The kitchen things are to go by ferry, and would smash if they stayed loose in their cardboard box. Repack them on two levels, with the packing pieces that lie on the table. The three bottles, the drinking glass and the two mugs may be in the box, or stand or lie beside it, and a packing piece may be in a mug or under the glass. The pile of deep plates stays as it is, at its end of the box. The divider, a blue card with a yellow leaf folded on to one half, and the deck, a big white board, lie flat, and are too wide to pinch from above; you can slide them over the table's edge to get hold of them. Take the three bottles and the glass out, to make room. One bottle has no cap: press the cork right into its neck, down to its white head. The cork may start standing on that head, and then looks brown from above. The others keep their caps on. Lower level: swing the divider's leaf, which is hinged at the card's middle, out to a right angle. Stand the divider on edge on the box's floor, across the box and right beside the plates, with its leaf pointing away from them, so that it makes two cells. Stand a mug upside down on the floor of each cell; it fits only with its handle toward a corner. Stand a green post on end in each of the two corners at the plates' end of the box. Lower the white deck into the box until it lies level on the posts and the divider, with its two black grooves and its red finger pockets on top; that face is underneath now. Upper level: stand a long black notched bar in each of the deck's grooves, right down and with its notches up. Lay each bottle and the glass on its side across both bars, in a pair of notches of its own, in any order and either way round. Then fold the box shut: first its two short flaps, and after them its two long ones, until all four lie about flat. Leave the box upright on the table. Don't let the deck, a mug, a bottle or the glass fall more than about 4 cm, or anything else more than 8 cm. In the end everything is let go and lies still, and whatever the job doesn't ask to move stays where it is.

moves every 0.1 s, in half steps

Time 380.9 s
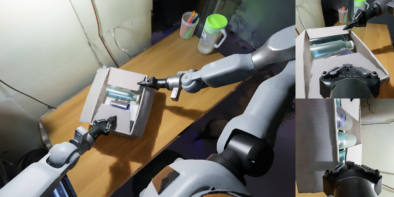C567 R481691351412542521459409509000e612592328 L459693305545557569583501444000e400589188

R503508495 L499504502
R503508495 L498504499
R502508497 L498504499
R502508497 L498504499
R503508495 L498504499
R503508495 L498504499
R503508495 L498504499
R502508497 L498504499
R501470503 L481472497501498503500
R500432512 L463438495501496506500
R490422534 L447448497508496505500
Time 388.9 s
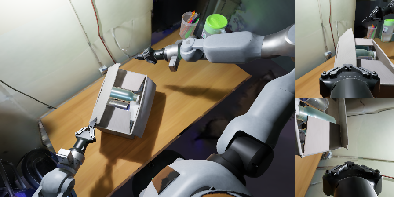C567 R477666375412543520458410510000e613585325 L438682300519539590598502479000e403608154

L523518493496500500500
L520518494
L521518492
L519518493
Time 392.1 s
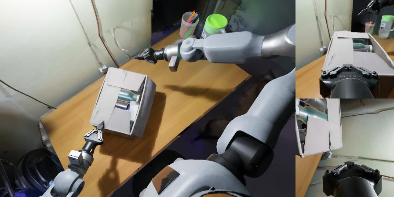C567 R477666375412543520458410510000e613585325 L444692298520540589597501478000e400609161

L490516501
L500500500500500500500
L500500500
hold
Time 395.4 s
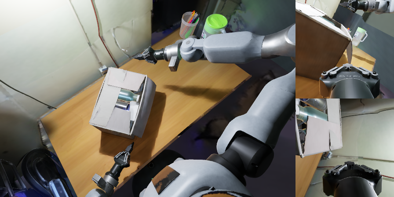C567 R477666375412543520458410510000e613585325 L481712275547521586582454467000e397625176

L497514505
L497514505501496498500
L496510507
L494506506
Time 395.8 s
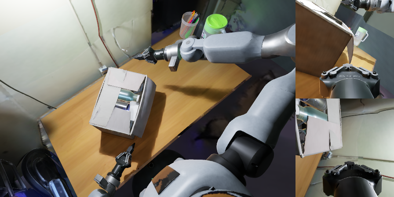C567 R477666375412543520458410510000e613585325 L482715274546521586582452468000e397628179

L491500506
L491498506
L491498506
L491498506
L491496506
L492496505
L492496505
L494496506
L494496506
L492496505
L491496506
L492496505
L494496506
L494496506
L491496506
L491496506
L494496506
L494496506
L492496505
L492496505
L494496506
L494496506
L492496505
L492496505
L494496506
L505500534503496499500
L516504560
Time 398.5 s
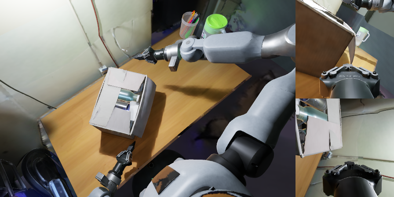C567 R477666375412543520458410510000e613585325 L483716278545522586582452469000e397629184

L517500556
L506500542506496502500
L502500537501498503500
L500496526
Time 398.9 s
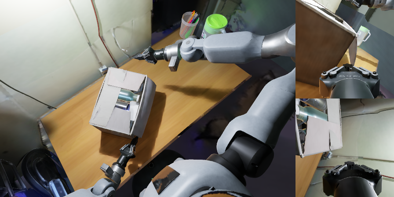C567 R477666375412543520458410510000e613585325 L487716285546523586582452469000e397631194

L494496513
L490498508
L490498508
L494496506
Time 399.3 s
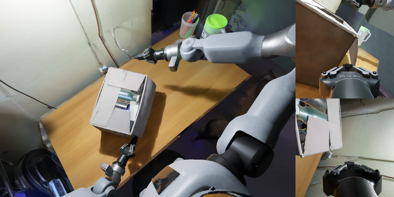C567 R477666375412543520458410510000e613585325 L486717286545523586582452469000e397631194

L495496504
L498496503
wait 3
L502500504498494511500
L506504506494490520500
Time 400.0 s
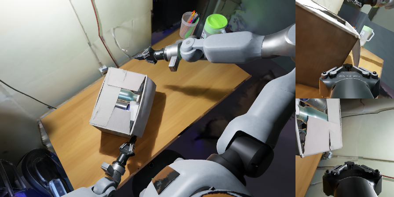C567 R477666375412543520458410510000e613585325 L485717288540526588587458473000e397630195

L519500503492492521500
L518500505492492523500
L538472493490508505500
L557442484486526484500
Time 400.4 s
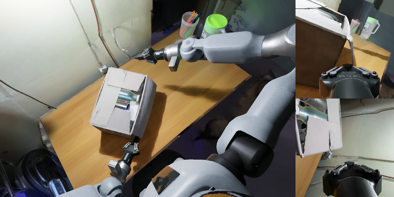C567 R477666375412543520458410510000e613585325 L490715287539537584590463475000e397626199

L546428487498528489500
L541424491508526495500
L528434494520514506500
L516440501532504516500e497508482
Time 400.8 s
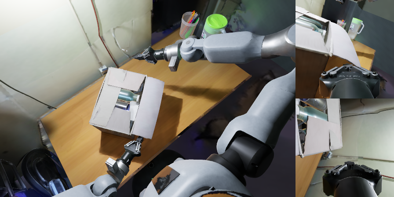C567 R477666375412543520458410510000e613585325 L496703286549532581586468460000e396618196

L512446500533500519500e499520480
L511446502533500519500
L511446502534500517500
L507446500532500516500
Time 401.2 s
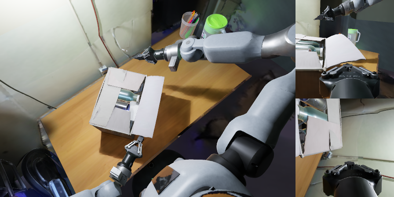C567 R477666375412543520458410510000e613585325 L496695286545520587589490456000e396621193

L497440501522500510500
L488436504512500503500e499464476
L480442506495500490500e500438467
L478448505479500477500
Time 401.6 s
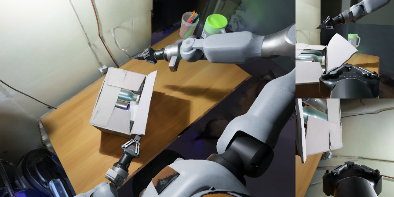C567 R477666375412543520458410510000e613585325 L493685286545518587589490456000e396614185

L470452507476498475500
L464458508476498475500e512454415
L456468510475498477500e516470413
L448474514476498478500
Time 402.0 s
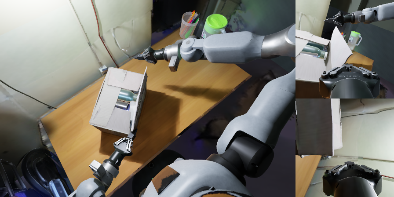C567 R477666375412543520458410510000e613585325 L486679286549527583585464461000e398604171

L442486517476498478500
L436500518474496478500
L430512520472496480500
L433518519474496481500
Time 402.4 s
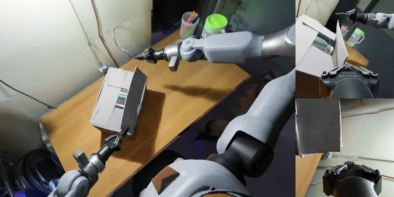C567 R477666375412543520458410510000e613585325 L476679288555535576576441472000e400600165

L450514515485496490500
L463518514495496497500
L471522512
L470524509
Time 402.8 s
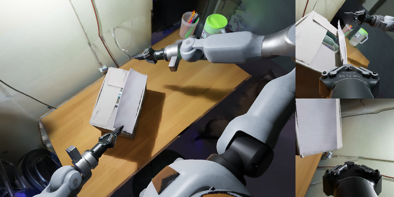C567 R477666375412543520458410510000e613585325 L470683291555536575574437476000e400600167

L477520507497498501500
L480518506
L482516505
L483516504
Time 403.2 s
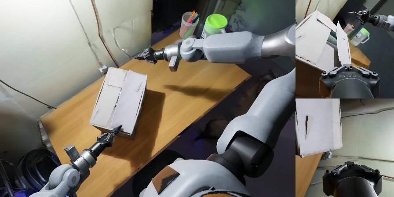C567 R477666375412543520458410510000e613585325 L467685291555537575574437476000e399600169

L483516504498500499500
L483516504
L485514505
L492510502
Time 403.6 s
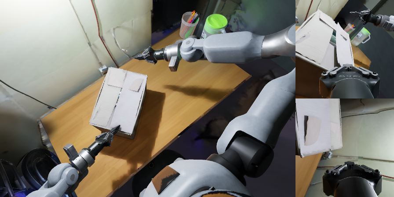C567 R477666375412543520458410510000e613585325 L465687292556537575574436476000e399601171

L496506500e499508494
L496504500
L497504498
L497506498
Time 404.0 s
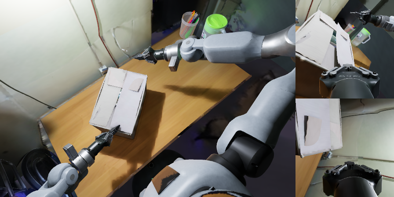C567 R477666375412543520458410510000e613585325 L465687292555536575574436477000e399601170

L498506499
L498506499
L498506499
L498506499
L498506499
L498504499
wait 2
L498508499
L498514499
L498514499
L501514498
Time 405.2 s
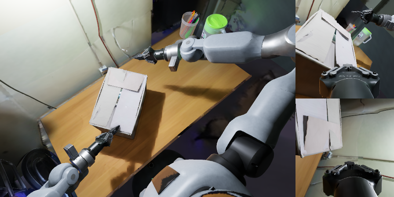C567 R477666375412543520458410510000e613585325 L464690292555537575574437477000e398602171

L501514498
L504512498
L504512498
L502516497
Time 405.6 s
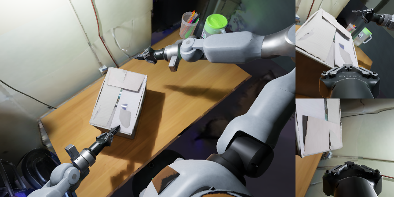C567 R477666375412543520458410510000e613585325 L464691293555536575574437477000e398603173

L500500500
L500500500500500500500
hold
hold
